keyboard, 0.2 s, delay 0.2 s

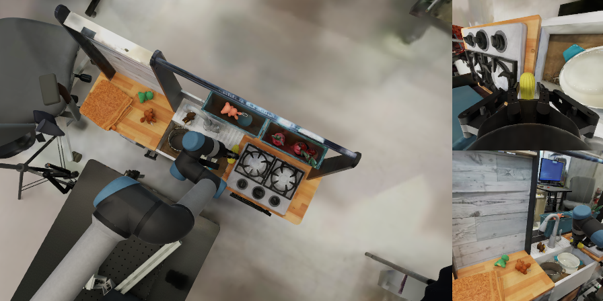R 19 1432 148, 52 85 -11, -79 53 30, 42. Camera 1615, 0 99 12, 100 0 0

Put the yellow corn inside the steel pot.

> r3 s1 x42
